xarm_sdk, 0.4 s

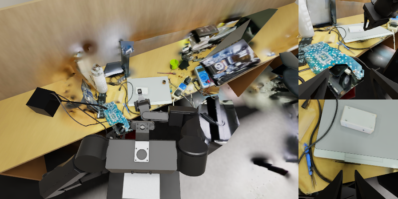R 416 24 85, 54 10 -83, 24 -97 4, 20. L 209 156 100, 94 -23 -26, -24 -97 0, 67. Camera -149 -18 1205, 47 -1 -88, 2 -100 2
right.set_servo_cartesian([416.3, 24.3, 85.4, 177.4, -33.5, 15.5])
right.set_gripper_position(167)
left.set_servo_cartesian([209.1, 155.8, 100.4, 179.6, -74.9, -13.4])
left.set_gripper_position(571)

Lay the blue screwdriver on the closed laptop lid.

right.set_servo_cartesian([342.0, 87.8, 67.9, 179.5, -29.7, 26.7])
right.set_gripper_position(174)
left.set_servo_cartesian([209.2, 155.8, 100.3, 179.7, -75.0, -13.6])
left.set_gripper_position(575)
